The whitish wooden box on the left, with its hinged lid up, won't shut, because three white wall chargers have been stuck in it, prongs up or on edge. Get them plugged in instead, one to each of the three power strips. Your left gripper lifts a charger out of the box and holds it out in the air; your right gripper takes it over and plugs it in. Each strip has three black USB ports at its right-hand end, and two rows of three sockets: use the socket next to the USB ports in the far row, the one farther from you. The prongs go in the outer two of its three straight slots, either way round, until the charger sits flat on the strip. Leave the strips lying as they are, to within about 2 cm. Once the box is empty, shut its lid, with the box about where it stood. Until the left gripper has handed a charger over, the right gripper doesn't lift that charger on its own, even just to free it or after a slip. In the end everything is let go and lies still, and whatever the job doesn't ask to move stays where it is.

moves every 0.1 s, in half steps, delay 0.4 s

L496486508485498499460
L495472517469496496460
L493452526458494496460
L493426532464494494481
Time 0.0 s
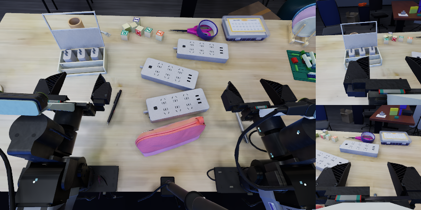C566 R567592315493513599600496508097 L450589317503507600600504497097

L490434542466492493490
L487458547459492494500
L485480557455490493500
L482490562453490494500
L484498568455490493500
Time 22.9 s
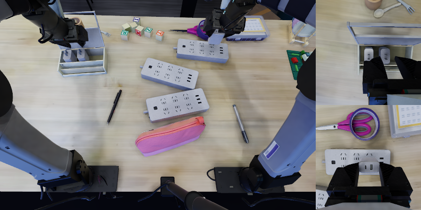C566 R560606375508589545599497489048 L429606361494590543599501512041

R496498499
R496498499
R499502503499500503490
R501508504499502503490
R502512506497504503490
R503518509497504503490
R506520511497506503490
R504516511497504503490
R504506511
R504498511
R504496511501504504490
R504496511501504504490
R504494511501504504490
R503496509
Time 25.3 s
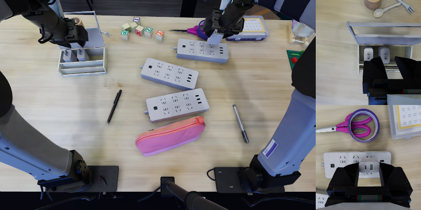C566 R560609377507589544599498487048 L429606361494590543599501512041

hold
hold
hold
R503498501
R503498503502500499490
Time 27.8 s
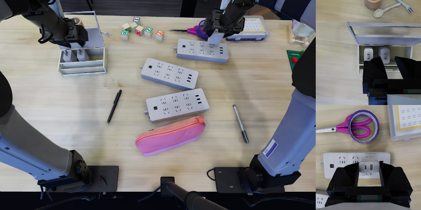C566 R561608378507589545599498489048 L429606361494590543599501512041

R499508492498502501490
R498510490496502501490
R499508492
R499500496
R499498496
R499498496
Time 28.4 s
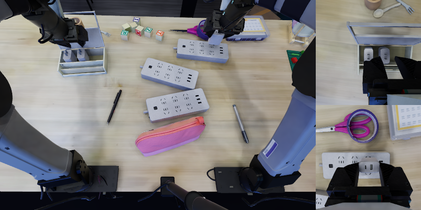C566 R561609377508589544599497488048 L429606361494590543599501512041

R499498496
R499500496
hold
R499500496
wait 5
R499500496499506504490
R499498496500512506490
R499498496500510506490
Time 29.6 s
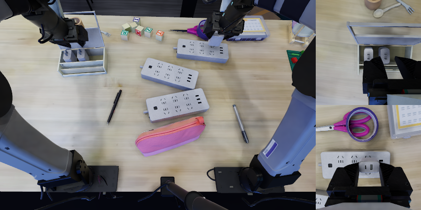C566 R561610377508590544599497488048 L429606361494590543599501512041

R499500496499506504490
hold
hold
hold
hold
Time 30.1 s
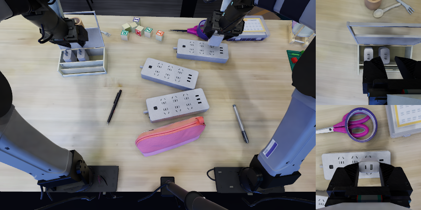C566 R561610377508590544599499483048 L429606361494590543599501512041

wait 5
R498496501
R498496501
R498496501
R499496503
R499496503
R501496502
R499494504503496497490
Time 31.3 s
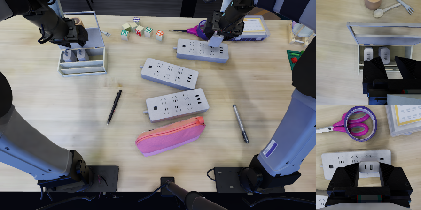C566 R561610376508590543598500483048 L429606361494590543599501512041

R498494507503492497490
R500494506503492497490
R500494506503494497490
R500494506503494497490
R500494506503496497490
R500494506503496497490
R500494506
R500494506
R503494508
R503494508
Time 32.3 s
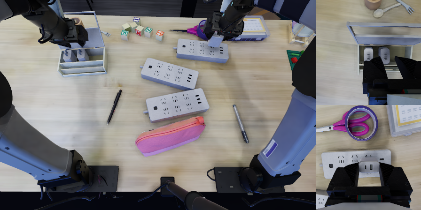C566 R561610376507590543599499484048 L429606361494590543599501512041

R502494506
R500494506
R500494506
R502494506
R502494506
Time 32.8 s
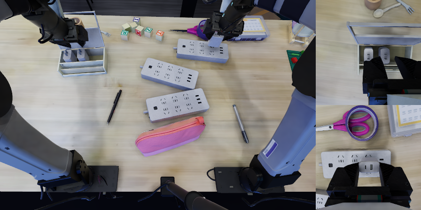C566 R561610376507590543599499486048 L429606361494590543599501512041

R501494504
R501496504
R501496504
R501496504
R501496502
R501496502
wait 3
R501498502501504504490
R500498500501508504490
R498500501501508504490
R498500501501506504490
hold
hold
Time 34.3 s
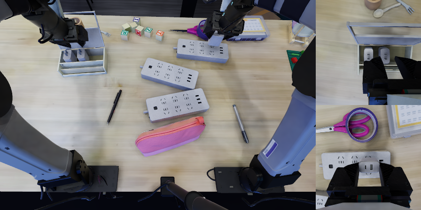C566 R561610377508590544599498485048 L429606361494590543599501512041

hold
hold
hold
hold
R496502495497492497490
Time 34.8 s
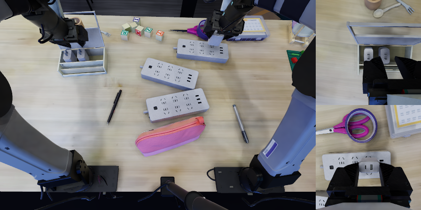C566 R561610377508589544599500483048 L429606361494590543599501512041

R493502494495486493490
R493502494496486495490
R495502493496488495490
R495502493497490497490
R495502493497492497490
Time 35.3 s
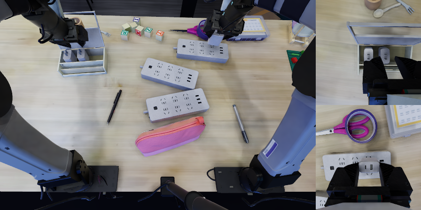C566 R561610377508589544598500482048 L429606361494590543599501512041

R495502493497492497490
R495502493497492497490
R495502493497494497490
R495502493
R498502494
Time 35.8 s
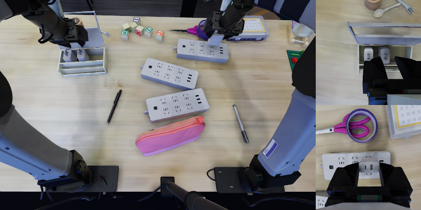C566 R561610377508589544599499485048 L429606361494590543599501512041

R498502494
R500502494
R501502496
R501502496
hold
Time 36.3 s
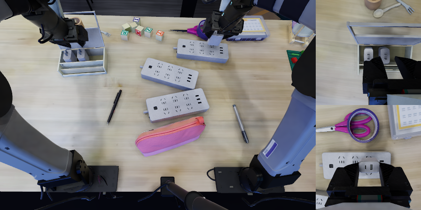C566 R561610377508589544599497488048 L429606361494590543599501512041

hold
hold
hold
R500504500
R500508500
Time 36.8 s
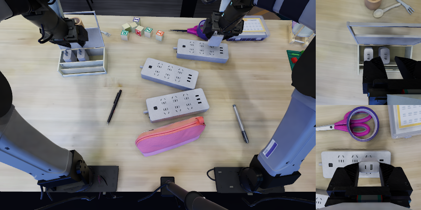C566 R561610376508590543599497488048 L429606361494590543599501512041

R502510499498500501490
R501516497
R501518497496500499490
R501522497
R501522497
R501522497
R501522497
R501522497
R501522497
R501522497
R501520497
R501520497
R501520497
R501520497
R501516497
R500514500
R500514500
R500514500
R501512497
R501506496
R501492496
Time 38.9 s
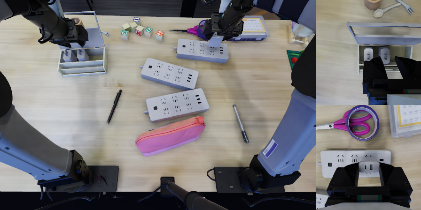C566 R561611376508590543599497488048 L429606361494590543599501512041

R501490496
R501492496
R501492496
R501492496
R501492496
R501492496
R501492496
R501492496
R501504496 L504524499493494494500
R501514496501502502490 L508542497488488491500
R501516496 L508548497488486490500
R501514497 L507560495484490491500
R499510498 L507558495485494493500
R499508498 L507554495485498495500
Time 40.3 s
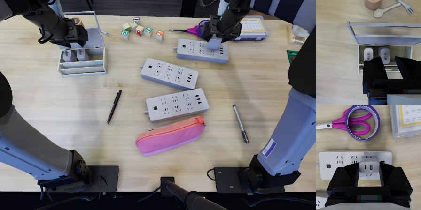C566 R561614376508590542599497488048 L429606361494590543599500513041

R499508498 L507548495486498497500
R499508498 L507544495488498496500
R499508498 L507542495489500498500
R499508498 L507540495489500498500
R499506498 L507542495489500498500
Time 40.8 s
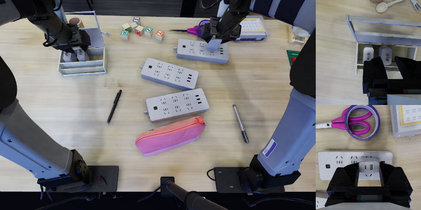C566 R561615376508590542599497488048 L429613360495592538598498517041

R499506498 L507542495489500498500
R499506498 L505536496490500497500
R499506498 L505528496493500498500
R499506498 L506524498493500498500
R499506498 L506524498493500498500
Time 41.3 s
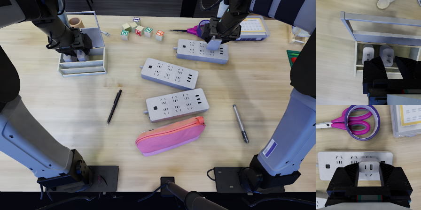C566 R561615376508590543599497488048 L429617359496594535598498518041

R499506498 L506524498493500498500
R499506498 L506524498493500498500
R500506500 L504520499495500498500
R500506500 L502510499
R500506500
R500504500
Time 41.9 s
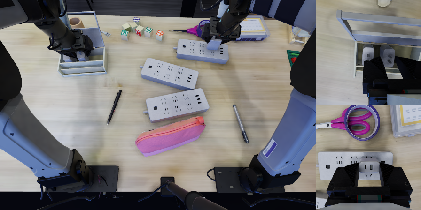C566 R561615376508590543599497488048 L430619359496594533598498518041

R500504500
R500504500
R500504500
R500504500500500500521 L500498500500500500471
R500504500500500500521 L498498501500500500471
R500504500500500500516 L500498500500500500484
R499492509 L498498501500500500484
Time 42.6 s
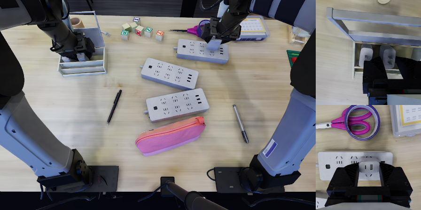C566 R561615376508590543599497487048 L430621359497595531598497518041

R500484511506500500500 L500498500500500500484
R500484511506500500500
R500484511506500500500
R500484513506500500500
R498456505507500502500 L500484500503500501490
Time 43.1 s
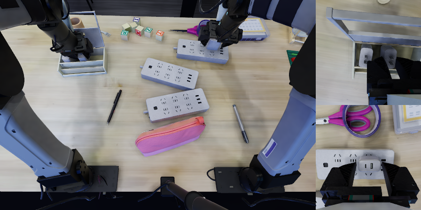C566 R561617374508591540599497488067 L430621359497595531598497518028

R495426498 L500470500507500502490
R493398492 L500458500510500503490
R495398493505502502500 L500456500511500502490
R476398481499506515500 L500426500518500504490
R456406467491508529500 L499394498527500505490
R442422457484510538500 L505374496533500503490
R438438452481510541500 L512372491535502498490
R442458453479508535500 L517398487530504495490
R437468451476510539500 L536426476525508480490
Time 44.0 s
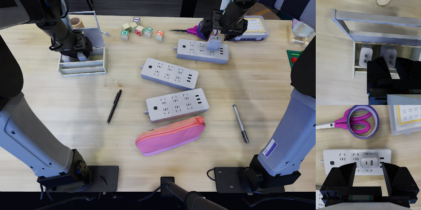C566 R560607375506592540599500486067 L430618359497594533598497518028

R431470451473510544500 L551442471523512468490
R425474451470512547500 L563444468523514458490
R420478450467512550500 L569434473528516454490
R419478449465512551500 L575430477531518450490
R417474447464512554500 L579428477533518450490
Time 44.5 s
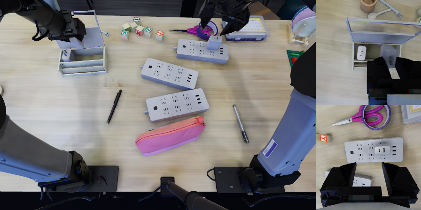C566 R551596370488593534595520478067 L434598359501587550599491514028

R414468446464510552500 L580430481535518449490
R414464446464510552500 L579430484536520448490
R414460446462510552500 L579430484538520448490
R414458444459510551500 L577430484538520448490
R416454445457508552520 L579428484541520449490
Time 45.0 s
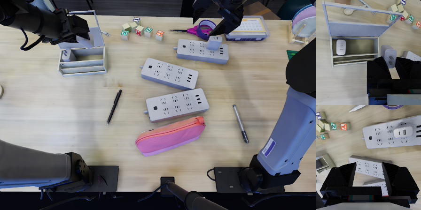C566 R539590365464590523584542465067 L445591353528577557592462505028

R415450444457508550520 L577422484543520448490
R415448442457508550511 L577418483543520448490
R415446442455508551500 L579414482545522449490
R417442443455508551500 L580412479545522449490
R419440442455508551500 L582410474545524449490
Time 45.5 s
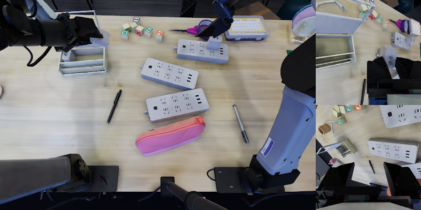C566 R526583358441580512566556451082 L458586349554557562576435493028

R442452453467504538500 L561416480540518464490
R446442458473504537500 L552414479541516468490
R448428464482506538500 L547414478543514472490
R450426463484506538500 L550428473539516473490
R459430470492502531500 L536442476531512480490
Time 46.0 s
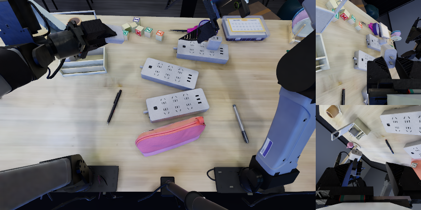C566 R512578351423564498548556432087 L470581346572528563550416480028

R464430477496500529500 L529450479528510483490
R468436477497500527500 L524458478526508484490
R471442472494500524500 L526466478522508485490
R473442472496500523500 L523472477521506488490
R473440474497500522500 L521470477521504488490
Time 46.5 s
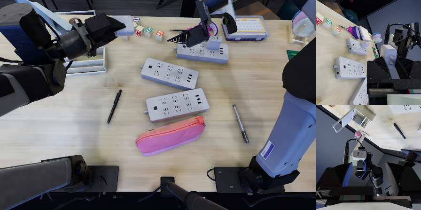C566 R505574347414551494536551422087 L478572344579507561533412466028

R478442474497500522500 L520470478522504490490
R477444477499498522500 L516474479519502489490
R479446478501498519500 L512476481518500491490
R484450478502496516500 L508480482517498494490
R488454479503496514500 L505482483516498496490
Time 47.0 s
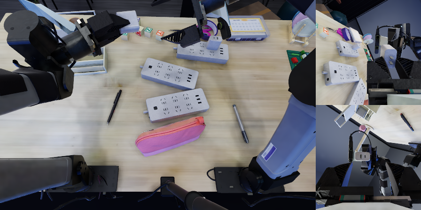C566 R501571345410544494529549418087 L482569343582496557524412460028

R492456479505496513500 L500486487512496498490
R494458479506496511500 L498492488510496498490
R494458477506494511500 L498494490510496498490
R494458477506494511500 L498494490510496498490
R495464481505494509500 L499494492508496499490
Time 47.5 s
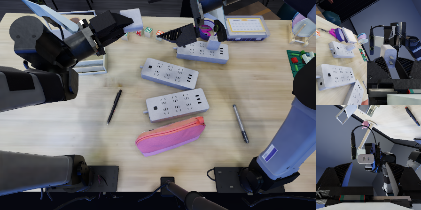C566 R499569345408539495525548416088 L484567342583490555519412456028

R497476486502496506500 L499492496506496500490
R498492494 L499492498506496500490
L499492498
R500504500 L499494498
R500506500 L500494500
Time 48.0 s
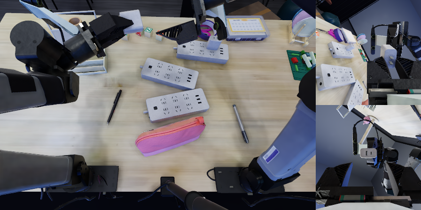C566 R498564343407536494525551418088 L484567341583489555519413454028

R500506500 L499496498
R500506500 L499496498
R501506502 L499496498
R501504502 L501496497
R500504500 L501496497
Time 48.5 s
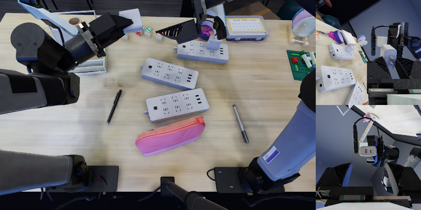C566 R498564342406535494525551418088 L484567341582487556519414453028

R501504502 L499496498
R501504502
R501504502
R501504502
R499504504
R479506506503498501500
R460510508501496504500
R459510511502496506500
R459518515
R466522517
R468528516
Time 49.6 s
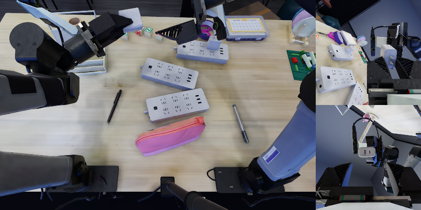C566 R497564341407535493525551418088 L484566340582487556519414452028

R469530514
R480524516
R485524516
R487526517499506498500
R482530515499504496500
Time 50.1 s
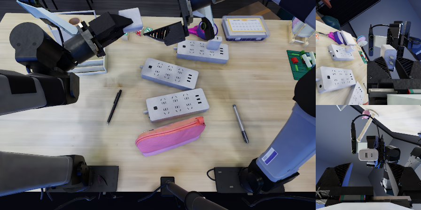C566 R489564341406533490527553420088 L484566340582487556519414452028

R480530514
R480530514
R487530517499506496500
R492530520497506497500
R496530518497506497500
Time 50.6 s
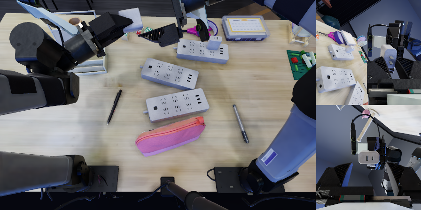C566 R486565340406532490527553420088 L484566340582487556519414452028

R498528518497506497500
R498530518497506497500
R498530518497506497500
R499526515497504497500
R500516511
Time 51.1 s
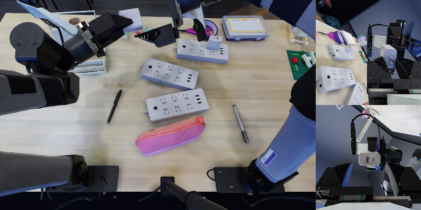C566 R484565340406532490527554420088 L484566341582487556519414452028

R500504506
hold
R502496499
hold
hold
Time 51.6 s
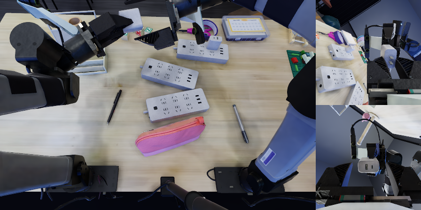C566 R484569342406533491526552419088 L484566341582487556519414452028

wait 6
R499498498500500500460
R499498498500500500460
R502498499500500500461
R502498499500500500482
R502498499500500500483
R499498498500500500483
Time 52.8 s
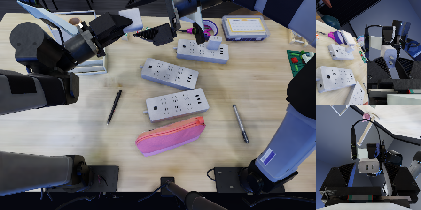C566 R484569342406533491526552419059 L484566340582487556519414452028

R499498498500500500483
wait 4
L500500500500500500524
L500500500500500500524
L500500500500500500518
R500496500
R499496498
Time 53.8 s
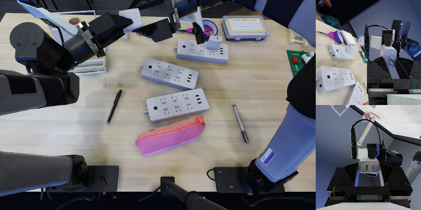C566 R484569342406533491526552419048 L484566340582487556519414452030

R500496500
R502496499
R502496499
R499496498 L472506493498498501500
R499496498 L443512485499494503500
R499496498 L426514478499492503500
R529500509504500499490 L436516500496486506500
R557504517504500494490 L454518525495482508500
R577508523506498493490 L460518549493478511500
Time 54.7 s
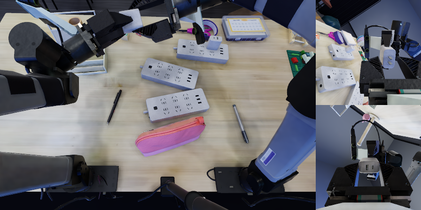C566 R484569342406533491526552419048 L482566341581487557520414452050

R570512521513498484490 L451522571492472514500
R550532509515494477490 L439522584491464516500
R530548493511492472490 L437528583491462516500
R526556490513492465490 L430542581484460521500
R530560493517494460490 L423552579481458524500
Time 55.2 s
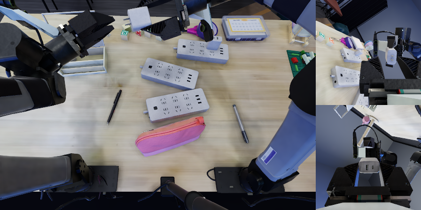C566 R491568344407536494526554420048 L471567343576491564529416454050

R525550497515494467490 L432552565480464520500
R526548497519494463490 L430562560477466525500
R528544496524492459490 L425572557474464529500
R534544494528492454490 L417574558473462536500
R538538493532492452490 L411578554469462539500
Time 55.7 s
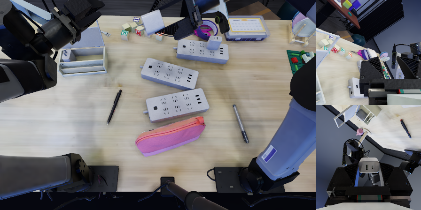C566 R499573344414552497536556426048 L462567356562500578547420462050

R543532491533492452490 L412582539465468543500
R548528487535492449490 L415586525461472544500
R551528488532490448490 L420588508459476545500
R555528493531490446490 L425590498457480546500
R557528494531490446490 L426590489455482546500
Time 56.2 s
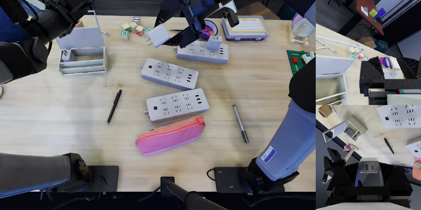C566 R504582344429571502552554433048 L450572366543518588568429481050

R563528492531490444490 L424588485455484546500
R567522492531490444490 L427582476453488545487
R568514499531488444490 L432576465450492544487
R571510502531488444490 L436568453449498542493
R572510504531488444490 L443564442449502540500
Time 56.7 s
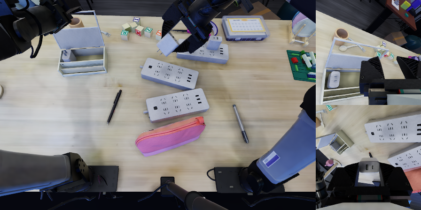C566 R511587341452587513569547445048 L437580368523543587586450501050

R573510501530488442490 L444564435446504539500
R572506506533488443490 L447566432444504540500
R571502513534488443490 L449574438443506536500
R570498517537488444490 L450582444440506535500
R554504525535490449490 L459596475446504522500
